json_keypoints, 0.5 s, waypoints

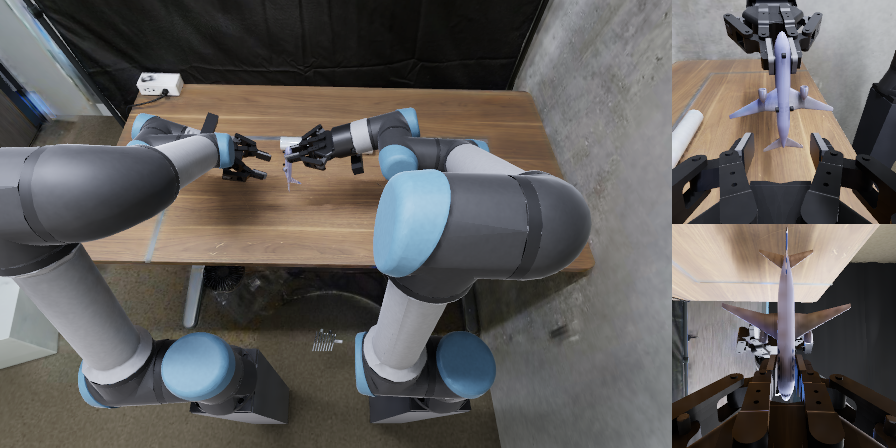R 484 95 250, -3 95 -32, -100 -3 1, 16. L 490 180 196, -10 -94 -34, -99 10 1, 50. Camera -117 12 941, 50 -2 -86, -1 -100 2
{"right": {"points": [487.6, -18.0, 288.4, 501.5, 96.1, 249.6, 465.9, 94.9, 249.9]}, "left": {"points": [502.1, 292.3, 236.4, 455.6, 183.6, 195.8, 525.2, 176.5, 195.4]}}

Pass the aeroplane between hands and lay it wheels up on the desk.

{"right": {"points": [487.8, -17.7, 288.1, 494.0, 96.1, 249.4, 473.7, 95.5, 249.5]}, "left": {"points": [497.3, 239.0, 218.7, 448.9, 131.7, 176.6, 518.4, 123.8, 175.0]}}
